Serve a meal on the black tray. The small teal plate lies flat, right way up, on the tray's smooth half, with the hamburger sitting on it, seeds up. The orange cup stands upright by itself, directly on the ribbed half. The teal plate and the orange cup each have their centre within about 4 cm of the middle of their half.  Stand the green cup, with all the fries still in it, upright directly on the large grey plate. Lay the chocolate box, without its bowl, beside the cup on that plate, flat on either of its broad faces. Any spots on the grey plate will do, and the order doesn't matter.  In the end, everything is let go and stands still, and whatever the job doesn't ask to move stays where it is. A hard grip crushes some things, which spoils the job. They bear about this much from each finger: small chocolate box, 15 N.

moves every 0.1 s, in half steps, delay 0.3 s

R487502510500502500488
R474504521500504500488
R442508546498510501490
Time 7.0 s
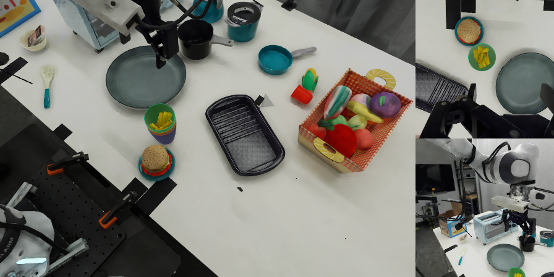C563 R466601346486599497421491561088e397495267

R414512571498514501500
R384518597496520502500
R367522612496524500500
R360526622497526499500
R359528624497526499500
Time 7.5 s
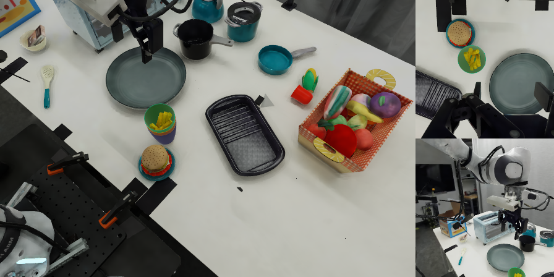C563 R456602353486599495424492565076e396495268

R362528625498528501500
R365524628496528502500
R366524634497528503500
R365524637497530503500
R364524640495530504500
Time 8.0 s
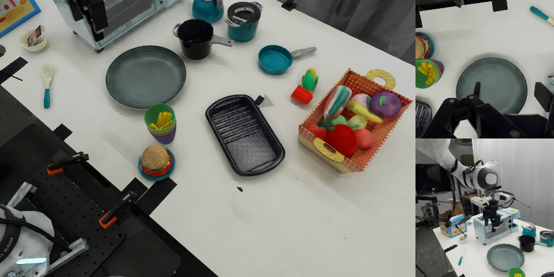C563 R427607374486599493434496575076e396495276

R362526640495530504500
R361526643495528504500
R361526643495528504500
R364530644495526503500
R366534643495526503500
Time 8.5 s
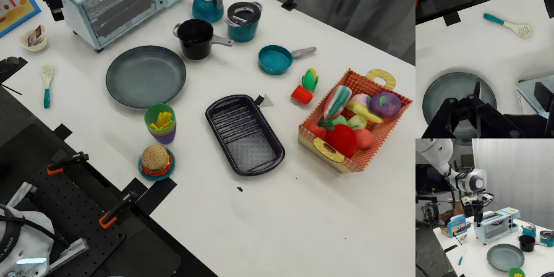C563 R402610393484599493446498584076e398498289

R371556641496524500500
R376576636496524500500
R400612617496518500500
R420638599498514501500
R452640577500510500500
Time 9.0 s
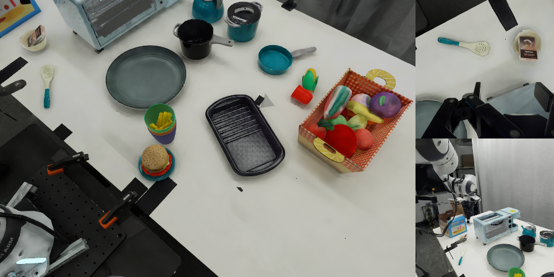C563 R373617417482598492460500592076e400508311

R473630561500506500500
R487592548
R494558540
R497524532503504497500
R499504527505504496500
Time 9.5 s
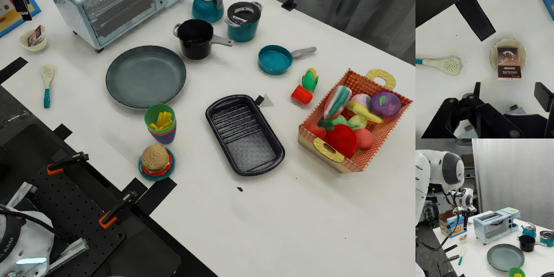C563 R361642427480597490465502594076e399521328

R501496522505502496500
R502494519505502496500
R503498516
R505498515
R503500512
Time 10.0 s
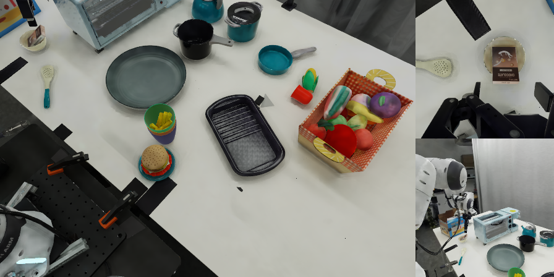C563 R360645429479597490465502594076e398526331

R502500508
R500502504
hold
hold
hold
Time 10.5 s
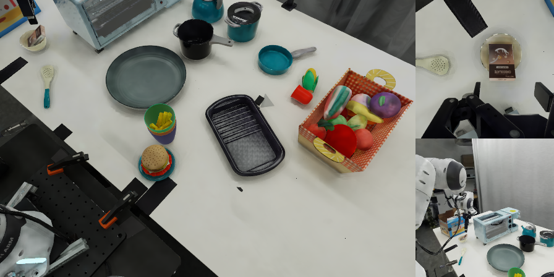C563 R361645431481598492466501594076e398526332

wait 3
R497512499
R494524496
R488550492
R482572490
R482576490
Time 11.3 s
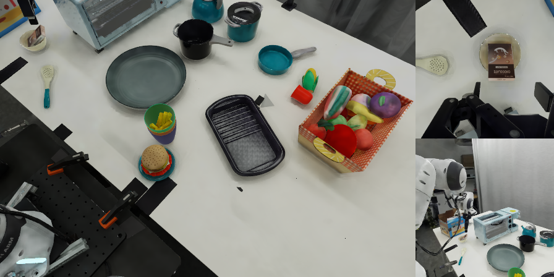C563 R361646431481598492466501594076e398527333

R486572489500502500500
R491552491
R495532494
R499514494
R500502496
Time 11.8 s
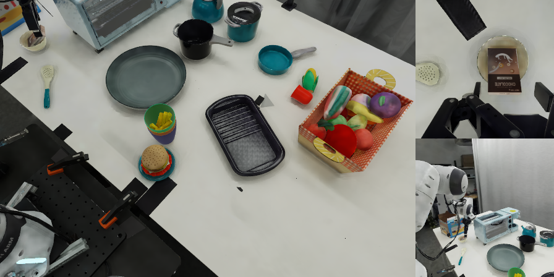C563 R357659430481598492466501594076e397532336

R503496497
R503496497
R502496495
R502496495
R502496495500500500469
R502496495500500500469
R502496495500500500472
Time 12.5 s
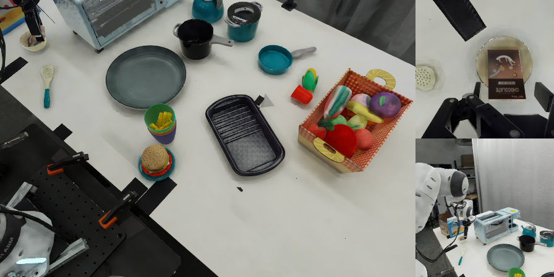C563 R357661430481598493467501594076e396533337

R502496495500500500482
R502496495500500500493
R502496495
R502496495
R502498495
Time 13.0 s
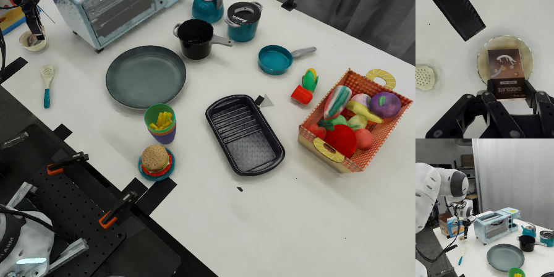C563 R357661430481598493467501594045e396533337

R500498496
hold
hold
hold
R499486503
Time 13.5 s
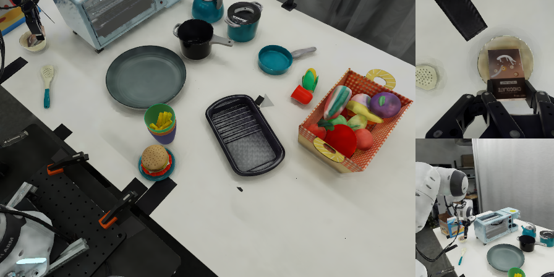C563 R357661429481598493467501594046e396532336

R499472503
R500430500
R501392497
R506350489
R507320481493500503500
R521308473493500508500
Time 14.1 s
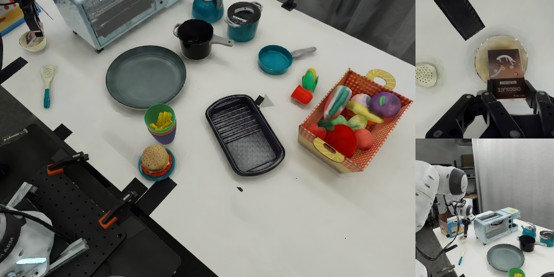C563 R358654431482598495467499594046e396529333

R533308467492500510500
R563332456491498515500
R588354446489496520500
R620406436489494525500
R641446429488494527500
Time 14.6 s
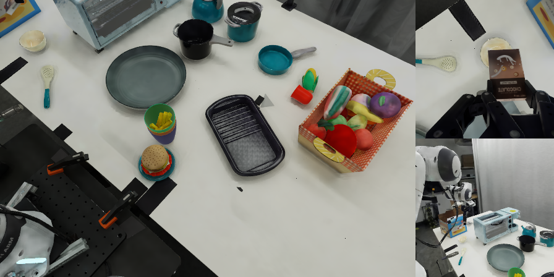C563 R363620429480598494469500595046e398516322

R652480424487494530500
R653496421488492532500
R652498424489492534500
R649496427490492535500
R646492430492494535500
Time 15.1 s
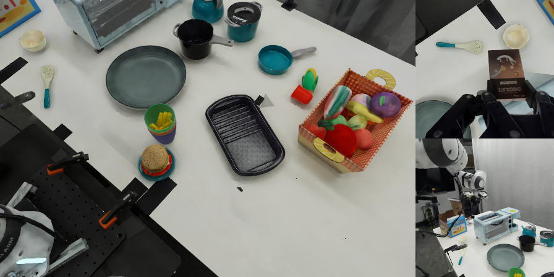C563 R393608417468594488469502595046e406508311

R644490436492494535500
R643502443494492534500
R644514454494492536500
R619556472495492533500
R597592486496494530500
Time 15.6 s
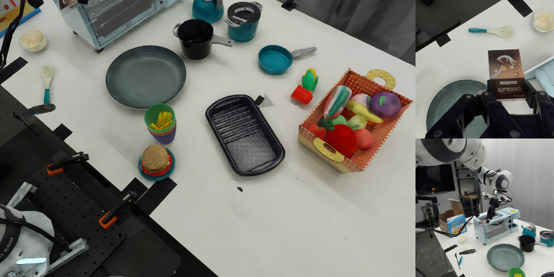C563 R422608402455587482469504595046e416509308

R554636504497494523500
R525664515499494518500
R509676524503494512500
R504678527503494507500
R505654524505494506500
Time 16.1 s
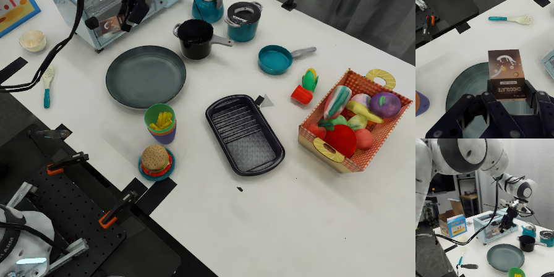C563 R444625392443579478468504595046e429518313

R508632523504494505500
R511594524504494505500
R512566525503494503500
R510536526505494502500
R509520524505494502500
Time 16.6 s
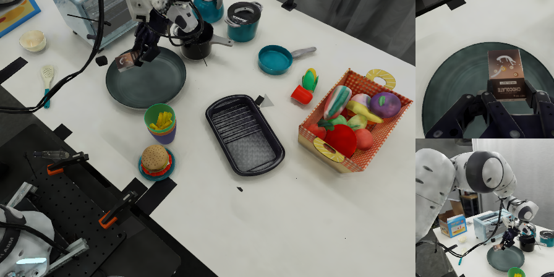C563 R444653392441578477467503594046e435530321

R506510523504494500500
R506508522504496500500
R504510518503496501500
R505510515
R504510514
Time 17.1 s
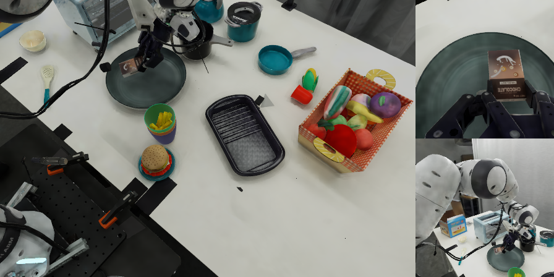C563 R445657393441578477467503594046e437534323

R502510510
R501506506
hold
R499496498
R498492496
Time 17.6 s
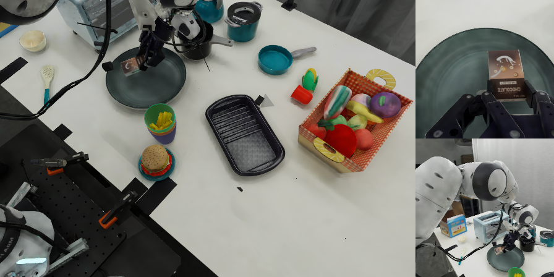C563 R445659395442578478466501594046e437535324

R497492495
R498494496
R498496496
R498496496
R498498496
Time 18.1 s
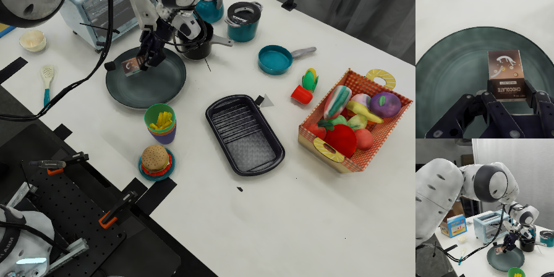C563 R445658395441578477465501594046e437537325

R499498498
R499498498
R499498498
R499498498
R499498498
R499498498
R499498498
hold
R500512500
R500528504
R500542504
R499558507
R499558507
R502554508
R503540512
R504530514
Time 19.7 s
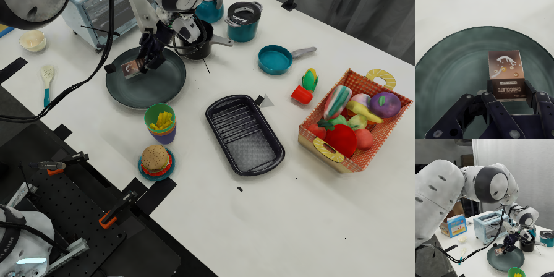C563 R445662394441577476465502594046e438538325

R505522515
R505520515
R505520515505498497520
R505520515505498497520
R504518514504500498518
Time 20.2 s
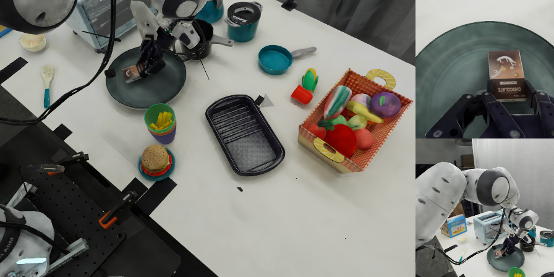C563 R444665393440577476466503594046e438540326

R502514510502500499508
R503508507
R503504505
hold
hold
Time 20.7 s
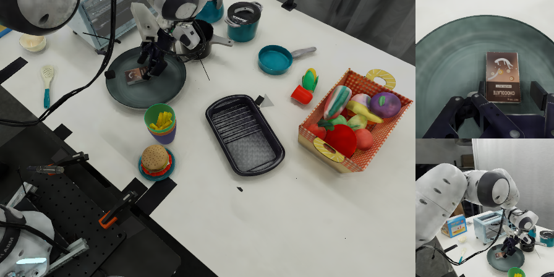C563 R445667395441578477465501594066e438541327

hold
R499496498
R498496496
R498482496
R498466496
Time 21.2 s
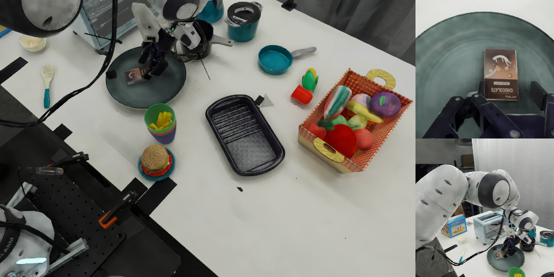C563 R445667396441578478465501594066e438541327

R500420491500502500500
R500376485499504498500
R508342450497516493522
R513328413493528485522
R521358358492546477520
R525396315491560471510
R526442288492570464500
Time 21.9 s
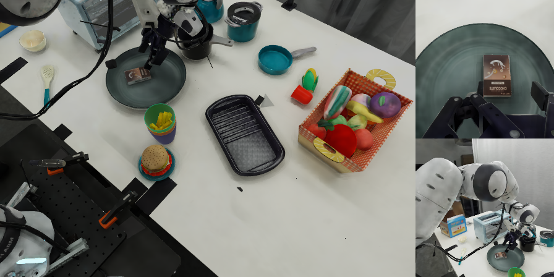C563 R449651395444581480468501595079e435531321

R522472274493574461500
R517486274495576460500
R513490278494576459500
R513492285496574458500
R517494288493572457500
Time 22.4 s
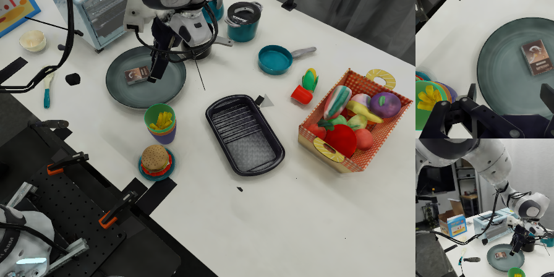C563 R461640364458591495508509599088e423507299

R518512296495564460500
R519528306495558465500
R511550343496542473500
R504564375496530482500
R496558420497518488500
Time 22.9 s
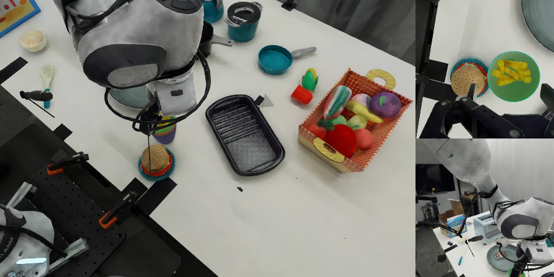C563 R470642328482598506551504586088e411497279

R494550450497510493500
R494534472
R494522483
R495514489
R493508490
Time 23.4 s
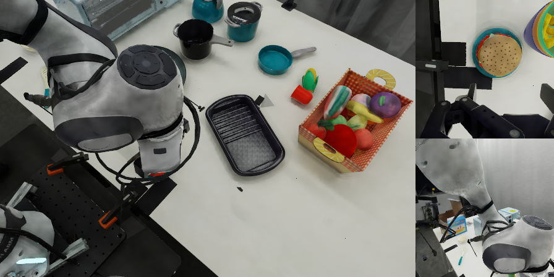C563 R472651313491599506562501579088e411497276

R494508492
R494506492
R495504494
R496502495
hold
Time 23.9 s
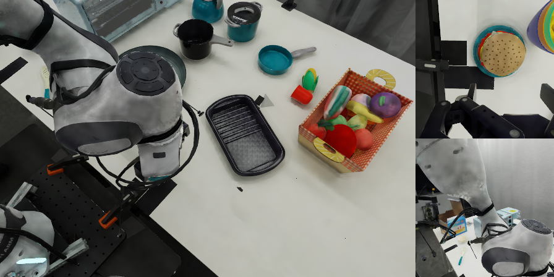C563 R472652312492599506562501578088e412497277

hold
hold
hold
hold
hold
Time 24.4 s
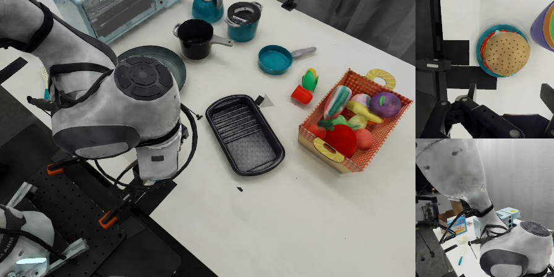C563 R471653311492599506562501578088e412497277

hold
R501514502
R501528502
R500558500
R499584498
R499594498
R502592499496496502500
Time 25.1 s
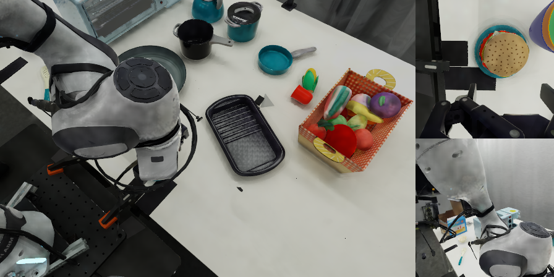C563 R472655311492599507563499578088e415498279

R508574503
R514554507
R517532508
R515518509
R513508509
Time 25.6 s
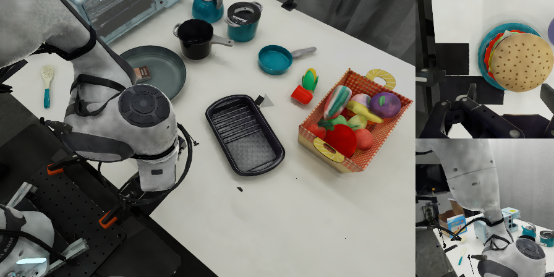C563 R469668310492599506562500578088e424503288

R510504508
R510504508
R510504507
R507518506
R504532505
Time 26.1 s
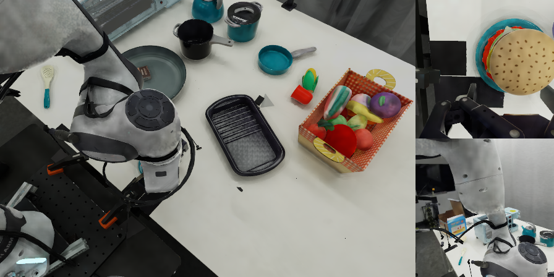C563 R470670310492599506562500579088e428505291

R503530501
R502524499
R499514503
R496504506
R492500510
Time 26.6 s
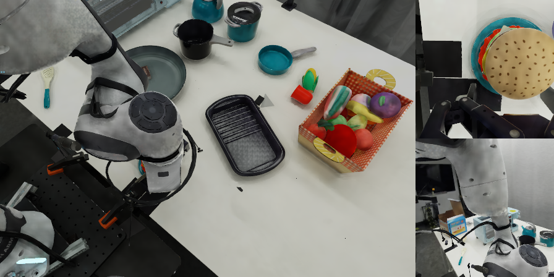C563 R471673311492599506562500579088e431507292

R490498511
R489498509
R490498507
R491498504
R494498501
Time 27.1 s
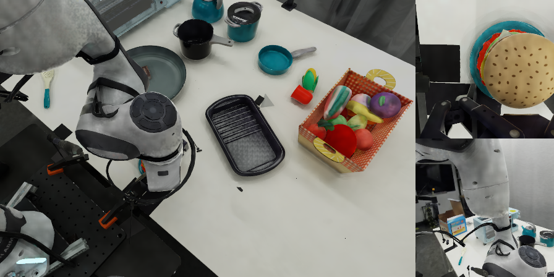C563 R470674313491599506561500579088e432508293

R493500499
R495500498
R495500498
R495498498
R495498498
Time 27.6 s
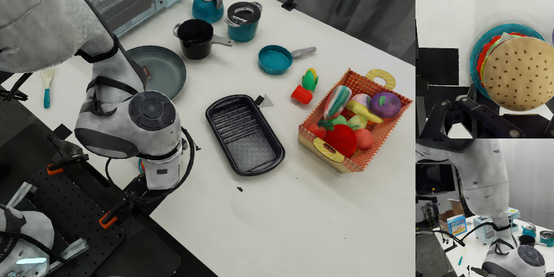C563 R470674313491599507561500579088e432508293

R495498498
R496498500
hold
hold
hold
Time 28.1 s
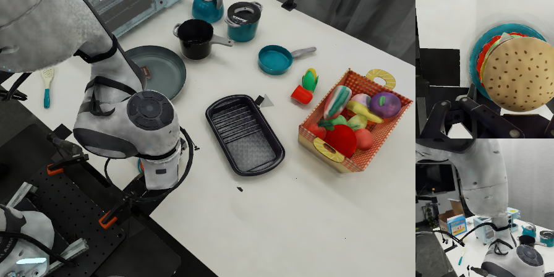C563 R469674313492599506561500579088e432508293

hold
hold
hold
hold
hold
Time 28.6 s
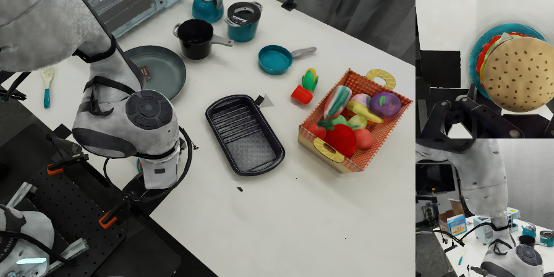C563 R469674313492599506562500579088e431508294

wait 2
R500494500500500500490
R500492500500500500490
R498492501501500502492
R496492500
R496490495
R498486490
R504470480
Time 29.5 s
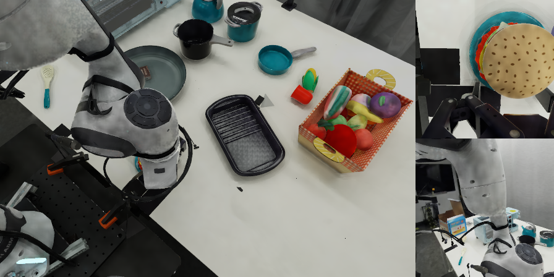C563 R470673313493600506562499578078e430507293

R511452471
R522436466
R529426462
R545426477502486504500
R558430493500474504500
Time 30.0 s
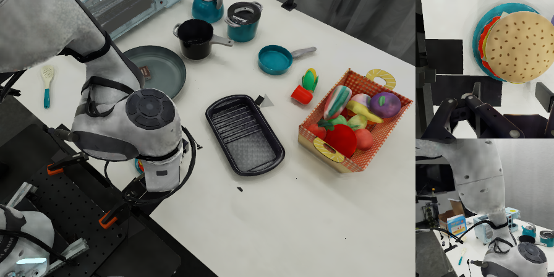C563 R473668309493600506562500578078e426504289

R585438518499456503500
R612446539499442503500
R633456555497428503500
R647468560495420504500
R656482561494416505500
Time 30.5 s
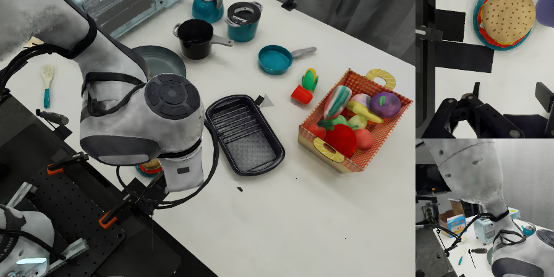C563 R485654309493600506548498588078e421500282

R660492561492414506500
R660500561492412506500
R663504562492414506500
R650512554494424505500
R638518547494434505500
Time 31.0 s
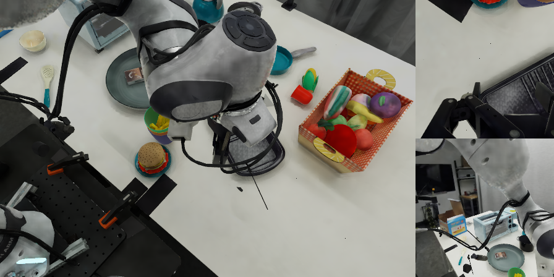C563 R509644323492600502500498600078e428505287

R607526528494452505500
R582532515494468505500
R554530502494480505500
R535526495496486506500
R523520492496490506500
